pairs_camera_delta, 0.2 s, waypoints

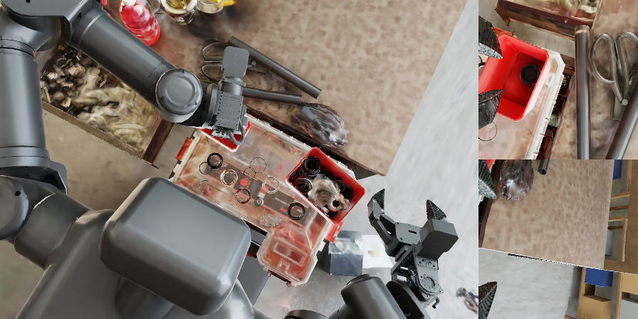R 365 67 878, 21 -70 69, 97 24 -5, 95. L -39 -80 953, -7 5 100, 98 18 6, 40. Camera 1061, 0 -14 -99

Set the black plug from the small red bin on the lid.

L: position x=-5 y=-4 z=+43 rotation rx=-0.7 ry=-0.4 rz=-0.1 grip=+1
